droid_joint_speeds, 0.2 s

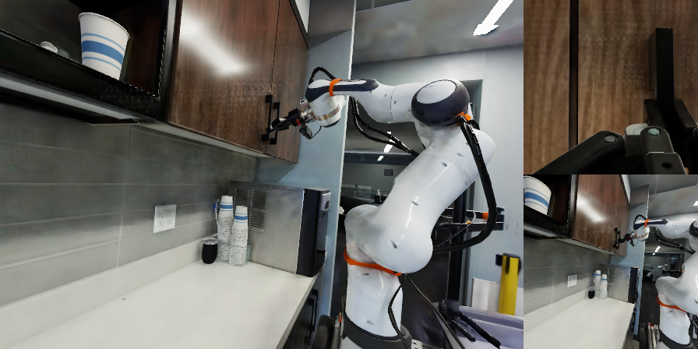R joints 18 -39 -51 -112 13 141 -47, 394 456 710, 0 91 -41, -100 1 1, 11. Camera -565 51 492, 92 40 1, 40 -91 9

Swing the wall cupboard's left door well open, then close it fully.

[-0.17, -0.06, 0.12, -0.11, -0.04, 0.03, 0.07, 1.00]
